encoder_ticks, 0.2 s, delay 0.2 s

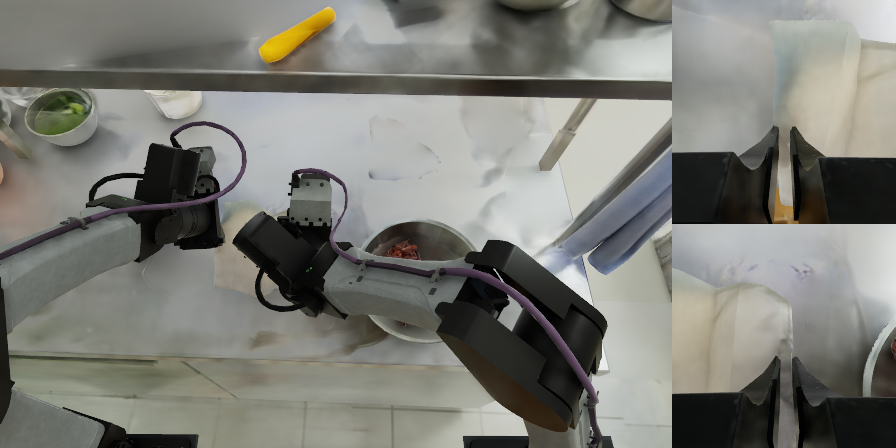R joints 56 117 73 -8 42 44, 339 38 155, 81 0 -58, -3 -100 -4, 9. L joints -15 95 52 -14 -2 -16, 352 198 152, 53 -11 -84, -1 -99 13, 9. Camera -4 -19 843, 48 1 -88, 0 -100 -1
2690,3379,2875,1955,2530,2552,9,1872,3126,2637,1887,2026,1862,9

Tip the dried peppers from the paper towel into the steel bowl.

2708,3606,3020,2005,2589,2666,0,1993,3309,2594,2163,2138,2039,0
